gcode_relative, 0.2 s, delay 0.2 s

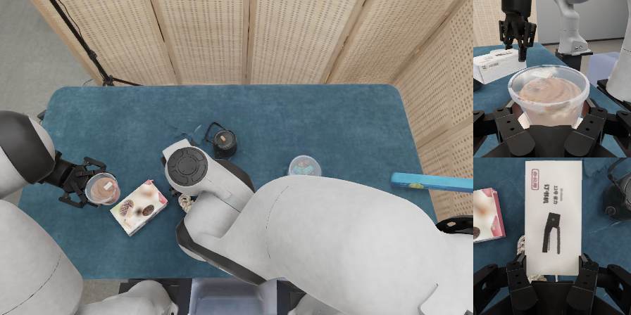R 345 126 129, 19 12 -97, 57 -82 1, 56. L 307 380 138, -28 -92 -25, -96 29 0, 71. Camera 140 -3 854, 37 2 -93, 5 -100 0

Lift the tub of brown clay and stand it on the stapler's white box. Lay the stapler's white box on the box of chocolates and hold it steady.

T1 G91 G1 X-23.8 Y46.3 Z-17.1 A-0.3 B-0.2 C12.6 S15.4
T2 G91 G1 X0.0 Y0.0 Z0.0 A0.0 B0.0 C0.0 S31.5
